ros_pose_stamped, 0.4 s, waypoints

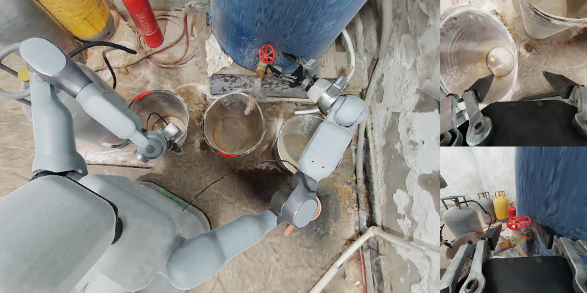R 705 -149 667, 27 95 -14, 96 -28 0, 71. L 298 107 370, 24 10 -96, -24 -96 -16, 101. Camera 225 -186 1325, 16 9 -98, 49 -87 0
right_pose: {position: {x: 0.7050, y: -0.1491, z: 0.6667}, orientation: {x: -0.604, y: -0.453, z: -0.523, w: 0.396}}
right_gripper: {position: 0.0712}
left_pose: {position: {x: 0.2985, y: 0.1071, z: 0.3697}, orientation: {x: -0.983, y: 0.129, z: -0.115, w: 0.067}}
left_gripper: {position: 0.1010}

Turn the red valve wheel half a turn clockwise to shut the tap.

right_pose: {position: {x: 0.7234, y: -0.0936, z: 0.6480}, orientation: {x: -0.601, y: -0.459, z: -0.517, w: 0.401}}
right_gripper: {position: 0.0812}
left_pose: {position: {x: 0.2985, y: 0.1071, z: 0.3698}, orientation: {x: -0.983, y: 0.129, z: -0.116, w: 0.067}}
left_gripper: {position: 0.1014}
